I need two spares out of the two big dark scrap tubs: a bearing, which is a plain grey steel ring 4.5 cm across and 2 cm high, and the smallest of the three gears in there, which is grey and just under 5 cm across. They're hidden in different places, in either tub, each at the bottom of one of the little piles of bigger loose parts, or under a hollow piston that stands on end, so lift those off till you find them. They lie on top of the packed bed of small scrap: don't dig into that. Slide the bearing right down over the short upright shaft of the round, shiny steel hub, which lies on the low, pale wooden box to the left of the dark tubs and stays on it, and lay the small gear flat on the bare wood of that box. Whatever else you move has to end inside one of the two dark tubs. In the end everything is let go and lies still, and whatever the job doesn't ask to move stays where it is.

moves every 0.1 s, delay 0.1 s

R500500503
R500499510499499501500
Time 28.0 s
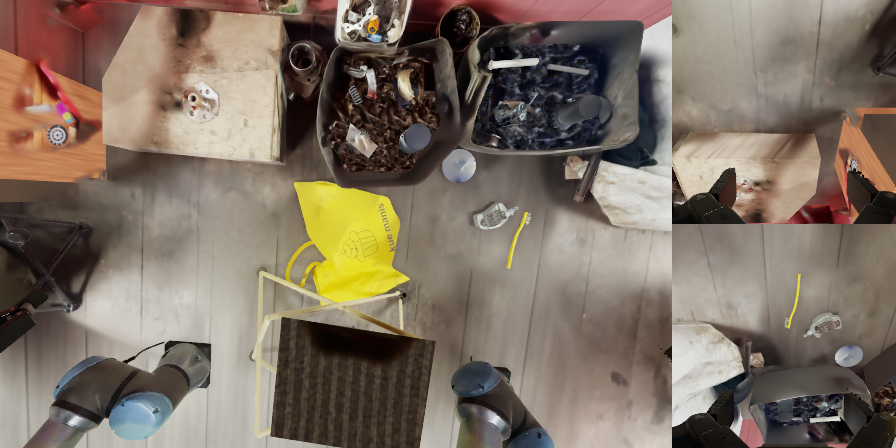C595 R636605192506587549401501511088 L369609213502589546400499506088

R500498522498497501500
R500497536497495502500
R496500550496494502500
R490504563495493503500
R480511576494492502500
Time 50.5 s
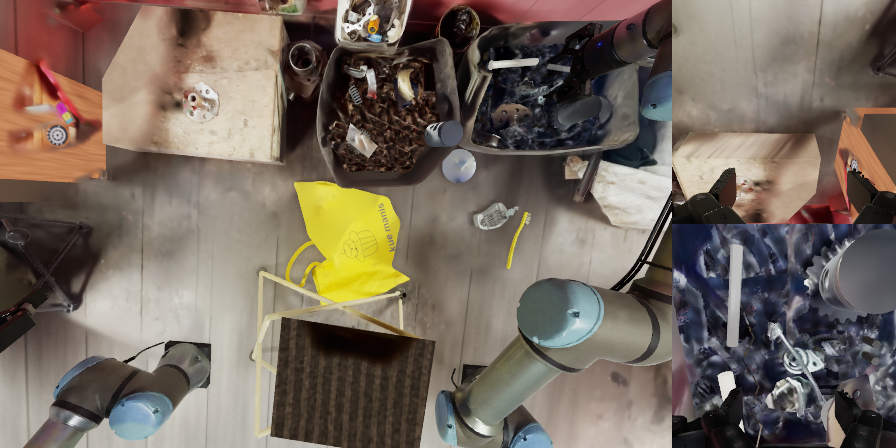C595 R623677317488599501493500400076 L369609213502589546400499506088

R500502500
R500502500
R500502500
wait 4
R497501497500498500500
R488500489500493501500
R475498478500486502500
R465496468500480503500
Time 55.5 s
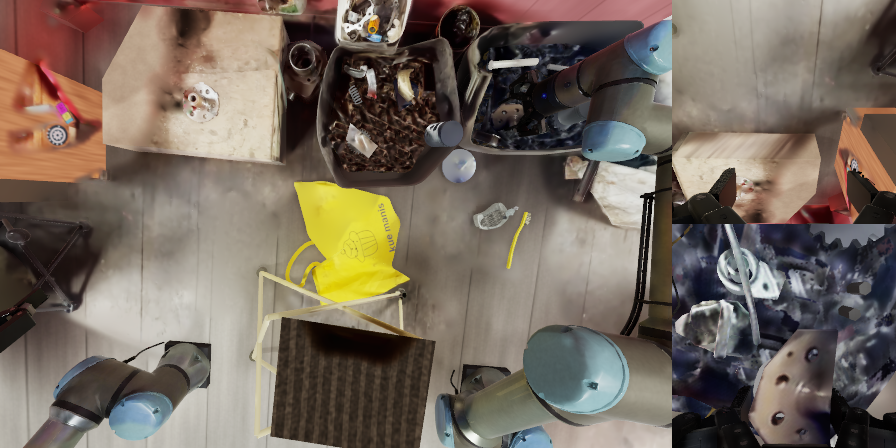C595 R606690300483598496525500403064 L369609213502589546400499506088

R500485500
R500483500
R500487500
R500492501
R500496501
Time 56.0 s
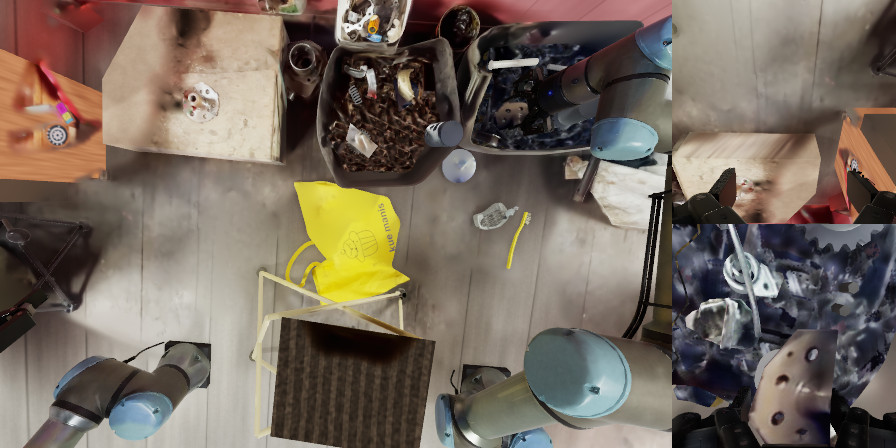C595 R605685300483598495525500403064 L369609213502589546400499506088

R500497501
hold
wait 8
R498497500500501500490
R494491500500504499490
R488483500500509499490
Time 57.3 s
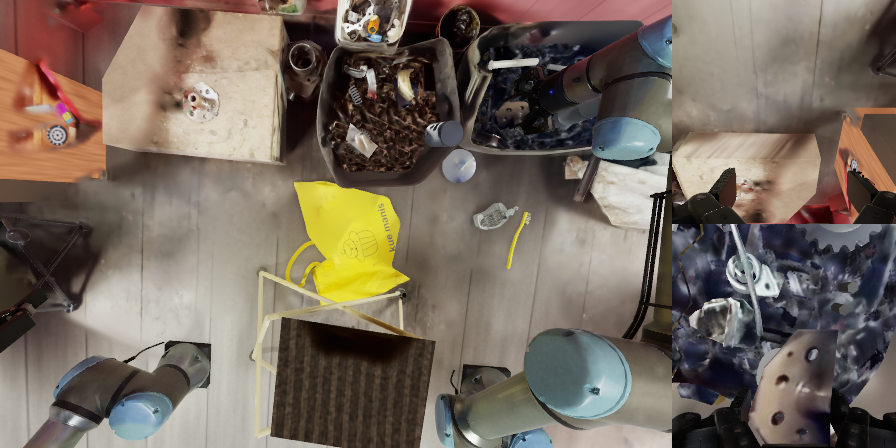C595 R605684300483598496524500403064 L369609213502589546400499506088

R482475500500514499490
R476468499500518499490
R471462498500521499490
R469457497500523499490
R468455495500525499490
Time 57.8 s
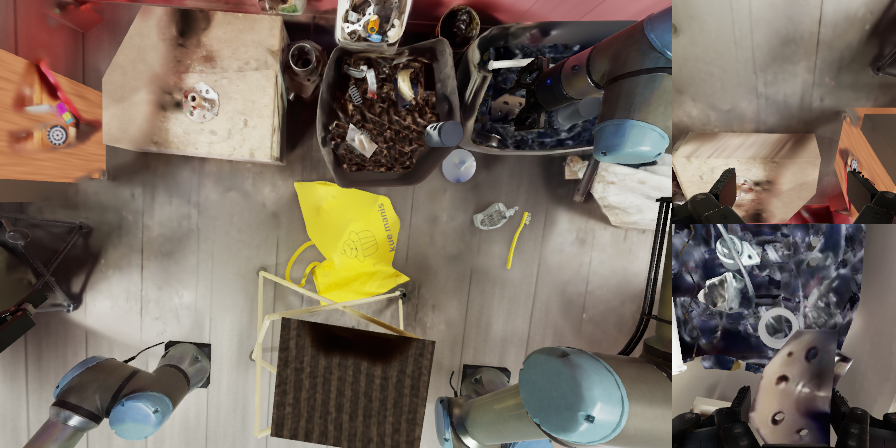C595 R595671300484599500499500400064 L369609213502589546400499506088

R466453493500526499490
R466454492500526500490
R467455491501525501490
R471459490501523501490
R473464490501520501490
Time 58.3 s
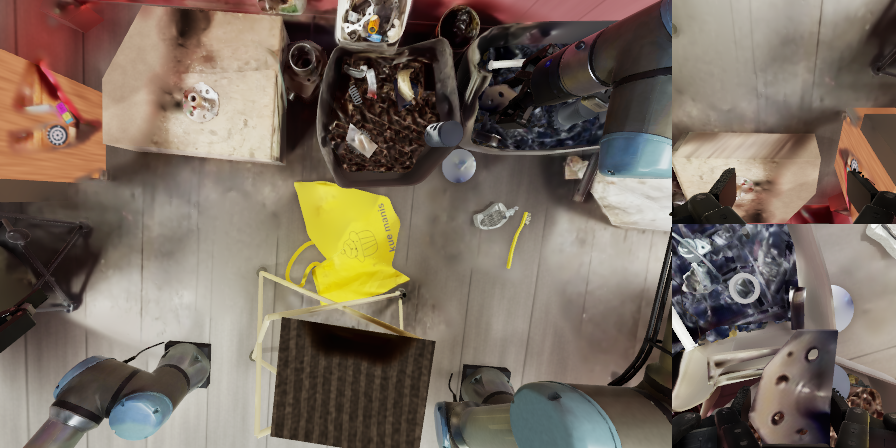C595 R578647296486599507456500410064 L369609213502589546400499506088

R478471491500517501490
R483477493500513501490
R491486495500508501490
R496495498500503500490
hold
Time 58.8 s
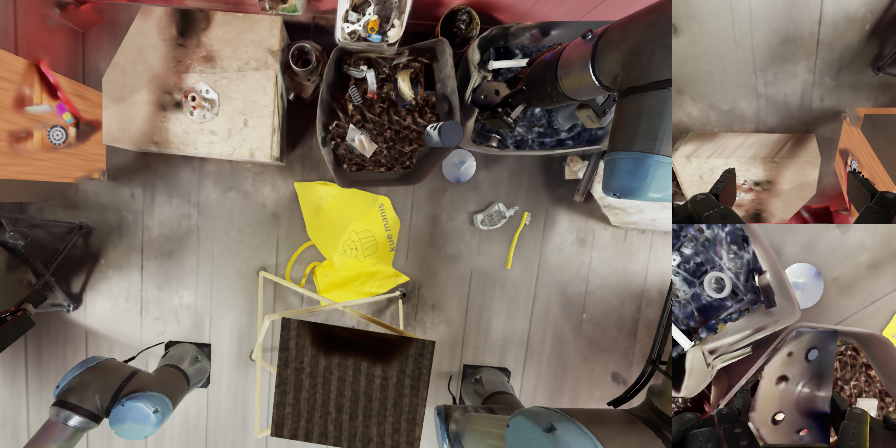C595 R571638293486599510440500420064 L369609213502589546400499506088

hold
R501502500
R501502500
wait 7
R498502501500501500490
R494508501500504500490
R487516501499509500490
R480524501499514500490
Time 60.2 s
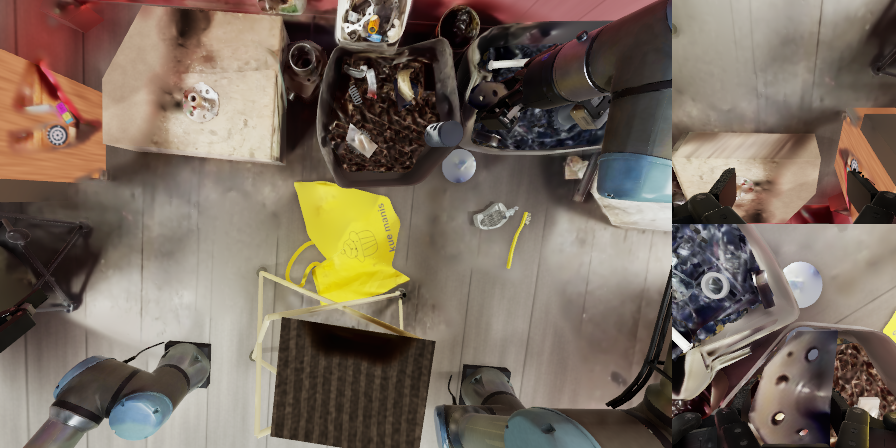C595 R570640293487599510438500422064 L369609213502589546400499506088

R475529501499517499490
R471536500499520499490
R468539498499522499490
R466542495500524499490
R465543493501525499490
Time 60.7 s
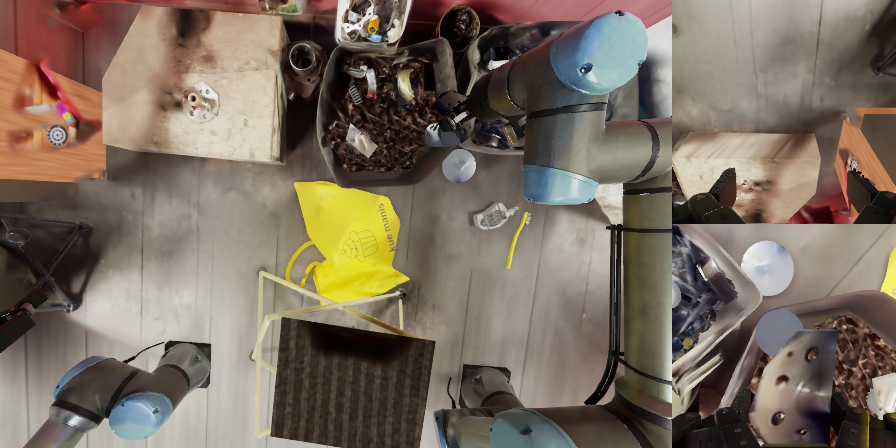C595 R557657293492599512415500447064 L369609213502589546400499506088

R465543491501525500490
R467540490501524500490
R469537489501522500490
R472533489502520500490
R477527490502516501490
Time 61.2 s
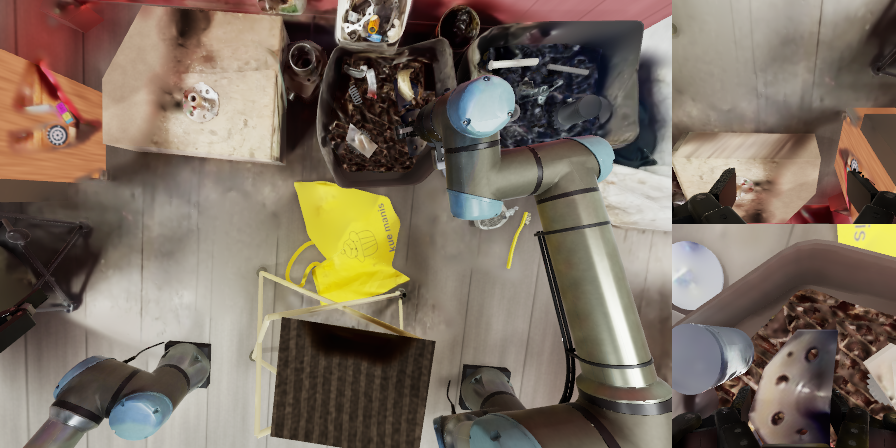C595 R542676288498599516402501482064 L369609213502589546400499506088

R483520492501512501490
R490512495501507501490
R495505498501504500490
R498500499
R499497500
